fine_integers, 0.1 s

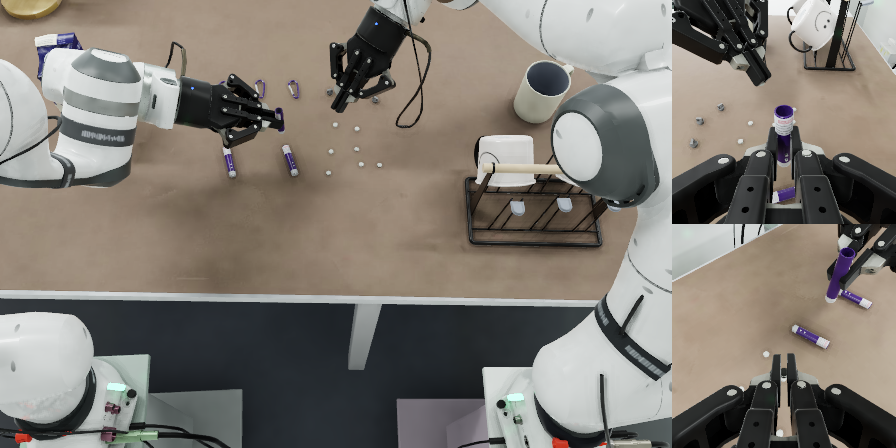R 460 -32 128, -58 48 -66, 64 77 0, 7. L 422 76 133, 6 -91 -41, -100 -6 0, 12. Camera -146 -27 998, 40 0 -91, 2 -100 1
46011,-3185,12767,-7904,-21839,-3552,748,42231,7603,13320,15661,-14698,10187,1215

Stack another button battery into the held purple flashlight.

46030,1882,18544,-8123,-21683,-3643,0,42237,7614,13330,15663,-14699,10189,0
